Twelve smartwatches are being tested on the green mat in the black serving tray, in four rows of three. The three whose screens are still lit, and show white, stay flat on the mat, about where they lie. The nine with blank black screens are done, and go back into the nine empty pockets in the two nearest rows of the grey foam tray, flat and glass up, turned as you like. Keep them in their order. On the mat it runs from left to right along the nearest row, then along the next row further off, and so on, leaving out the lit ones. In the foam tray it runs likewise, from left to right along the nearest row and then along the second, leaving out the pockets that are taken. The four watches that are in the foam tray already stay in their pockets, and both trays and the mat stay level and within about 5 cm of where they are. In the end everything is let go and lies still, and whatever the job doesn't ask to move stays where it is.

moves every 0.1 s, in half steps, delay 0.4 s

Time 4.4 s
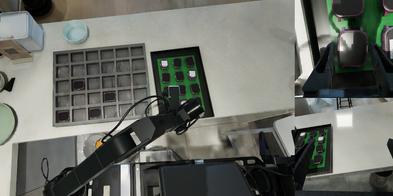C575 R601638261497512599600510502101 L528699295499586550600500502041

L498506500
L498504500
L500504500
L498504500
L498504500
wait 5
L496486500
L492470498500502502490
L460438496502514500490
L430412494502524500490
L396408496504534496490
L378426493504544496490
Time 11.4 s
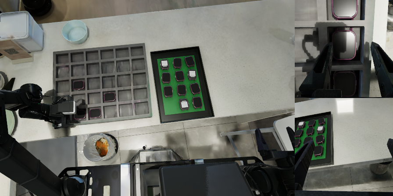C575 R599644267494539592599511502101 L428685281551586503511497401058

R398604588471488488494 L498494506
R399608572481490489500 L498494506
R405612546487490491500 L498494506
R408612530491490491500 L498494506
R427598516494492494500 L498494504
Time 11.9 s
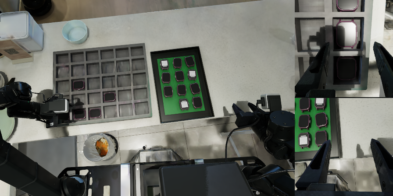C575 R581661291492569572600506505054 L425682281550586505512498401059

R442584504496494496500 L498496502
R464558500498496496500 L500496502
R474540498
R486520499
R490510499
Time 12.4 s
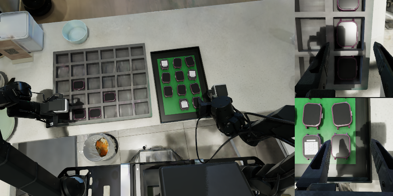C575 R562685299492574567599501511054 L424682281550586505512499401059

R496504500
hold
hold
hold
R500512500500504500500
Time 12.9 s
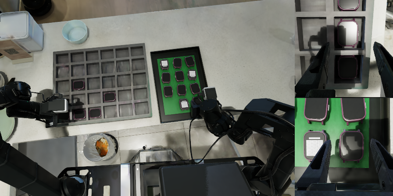C575 R559691298492575566599500513054 L424682282550587505512500401059

R502522500500508500500
R504532498498506498500
R502532500
R502524500
R504518498
R504510498500502500479
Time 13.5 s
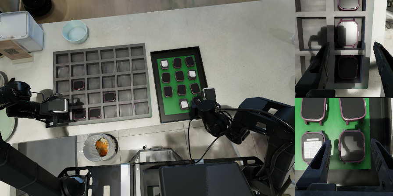C575 R559694299494574567600500509054 L424682282550587506512500401059

R504508496500502500479
R504504498500500498489
R504504498498500498493
R504504498498500498493
R504504498498500498493
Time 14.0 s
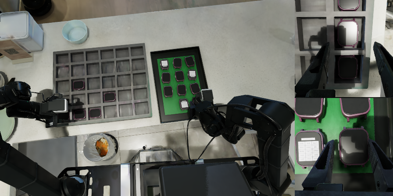C575 R559698299494574567600500508041 L424682282550587506512500401059

R502502498
R502502498
R502502498
hold
hold
R496484498
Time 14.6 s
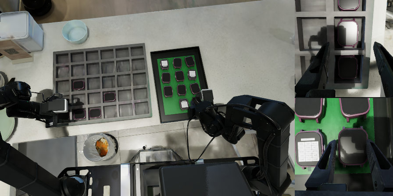C575 R559698299494574567600500508041 L424682282550587506512500401059

R492464498
R448438495502480502490
R400414500506464506490
R360420495505448510504
R346436493506438508500
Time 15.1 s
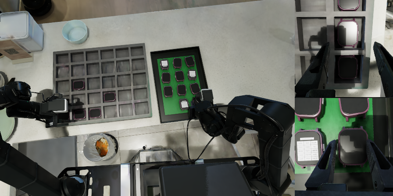C575 R560697297497577564600497508041 L424682282550587506512500401059

R340458488504432508490
R341468486502430508490
R340478488502432506504
R340482488502432506500
R338486488502430506490
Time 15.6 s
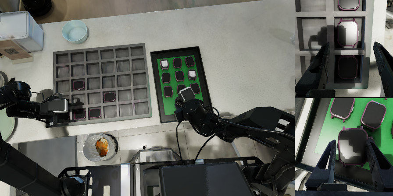C575 R530683294467576556585498553041 L424682282550587506512500401059

R340490488502430506490
R343496486502434508504
R346500489502436508500
R370502490502448506490
R392500495502458506490
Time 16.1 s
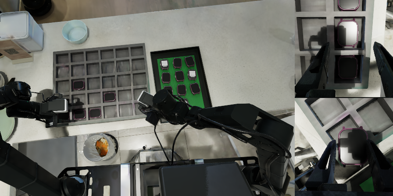C575 R493682289440577523536500593041 L424682282550587506512500401059

R422498497502472506504
R444496501502482506500
R466492500502490506490
R476488503502496508490
R486488499502498506504
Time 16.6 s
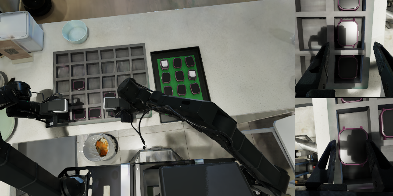C575 R466687286436577495494501600041 L424682282550587506512500401059

R488486501
R490488499502498504490
R490488499
R492490500502498504504
R492490500
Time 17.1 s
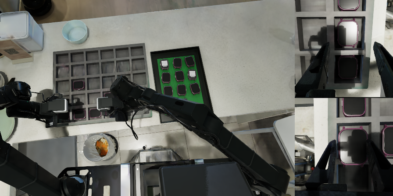C575 R463687286435576493490501599041 L424682282550587506512500401059

R492492500502500504490
R496494500
R498496500500500500504
hold
R498496502500500502490
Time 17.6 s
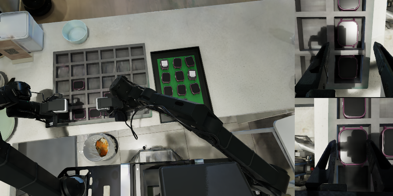C575 R462686286434575493489500599041 L424682282550587506512500401059

hold
R502502500500500500504
hold
R500498500500500500490
hold
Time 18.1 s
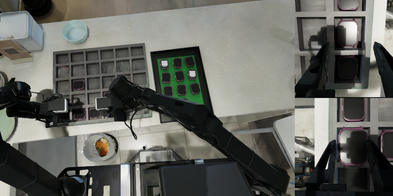C575 R461686286434575492489500599041 L424682282550587506512500401059

R500500500500500500504
R498508504500502500500
R494516506500504500490
R494524508
R496532506500502498504
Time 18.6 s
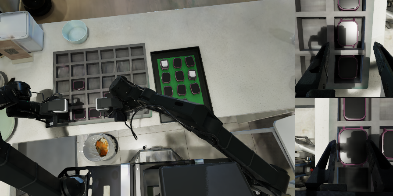C575 R462686286434575492489500599041 L424682282550587506512500401059

R498530504
R500520504500502498490
R500512504500502500514
R500508502502502500506
R502508502
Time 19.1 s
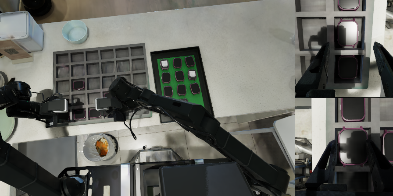C575 R460690286434575493490501599041 L424682282550587506512500401059

R504508500
R502504502
R502504502
R502504502
hold
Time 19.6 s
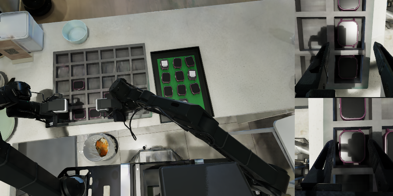C575 R460691286434575494491500600047 L424682282550587506512500401059

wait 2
R508484504500504500500
R516466507500506500500
R551446521498530496500
R584434537500556494500
R610446541500568492509
R618466541496572492509
R620490537495574490505
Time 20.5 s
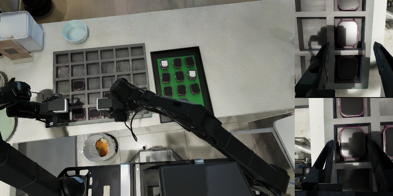C575 R464687288435576500501501600046 L424682282550587506512500401059

R620500537493576490500
R616504537493574492500
R612508539492574494500
R610520539490574493500
R608530537490570493500
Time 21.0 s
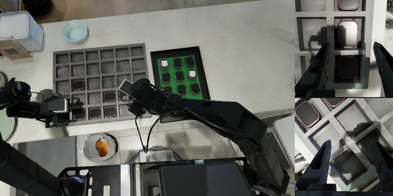C575 R492679300456581538565500576054 L424682282550587506512500401059

R592538532490558495500
R575544525492546496500
R549544515494528496500
R532542506494516498500
R516526503496508500500
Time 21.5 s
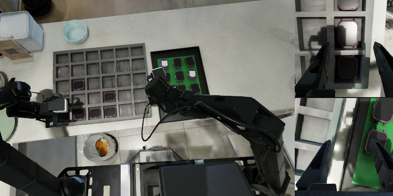C575 R518683310488585552598501522054 L424682282550587506512500401059

R508514502
R502506502
R502504500
R502504500
hold
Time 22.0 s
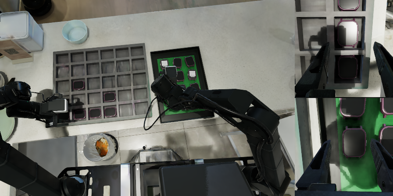C575 R525690312497586550600500507054 L424682282550587506512500401059

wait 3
R502514498
R506526498500502500500
R508536496
R506538498
R502528500
R502520500
R500510500500500500479
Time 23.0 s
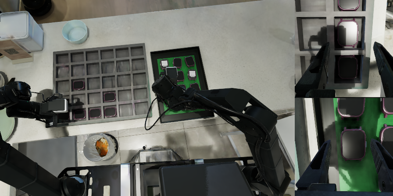C575 R526694312497586550600500506054 L424682282550587506512500401059

R500506500500500500479
R500502500500500500488
R500500500500500500493
R500500500500500500493
R500502500500500500493
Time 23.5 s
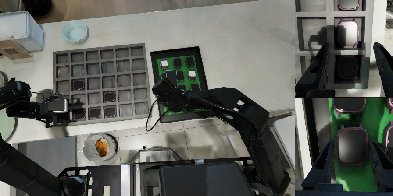C575 R527698312498587550600500505041 L424682282550587506512500401059

R498482498
R496462498
R469426484500476500490
R435394478502454504490
R410404466504434506504
R404432460504424506500
R408464456500422504490
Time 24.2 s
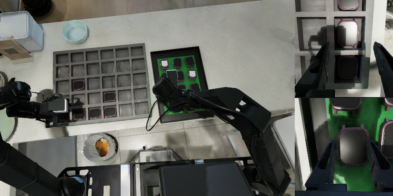C575 R527695310498588548599497511041 L424682282550587506512500401059

R410476456500422502490
R410484458502422502504
R410494456500422502500
R414504457500424502490
R416508459500426502490
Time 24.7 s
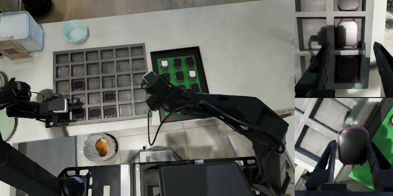C575 R505680301466587535571499570041 L424682282550587506512500401059

R428510466500440502504
R438510472500452502500
R455508479500466500490
R467506486500478500490
R479502491500486502504
